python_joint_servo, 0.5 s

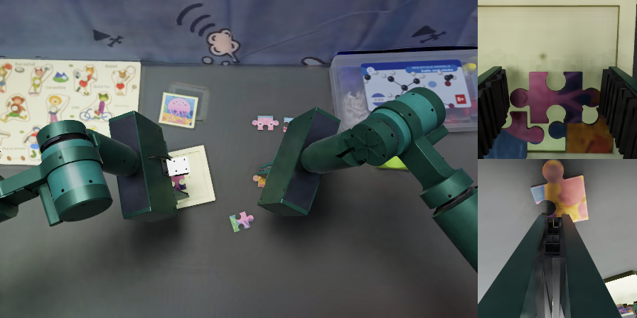R joints -72 93 71 -73 15 74 144, 397 -57 33, 13 32 -94, -93 37 0, 2. L joints -107 -88 142 -81 -18 74 12, 384 103 25, 7 -27 -96, -97 -23 -1, 50. Camera 221 -8 714, 28 0 -96, 0 -100 0
right.servo_j([-1.252, 1.628, 1.244, -1.266, 0.268, 1.285, 2.519])
right.gripper.move(0.002)
left.servo_j([-1.875, -1.536, 2.474, -1.410, -0.312, 1.285, 0.206])
left.gripper.move(0.050)

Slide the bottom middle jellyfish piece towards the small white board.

right.servo_j([-1.269, 1.623, 1.242, -1.265, 0.269, 1.271, 2.512])
left.servo_j([-1.885, -1.545, 2.474, -1.394, -0.302, 1.285, 0.208])
left.gripper.move(0.045)
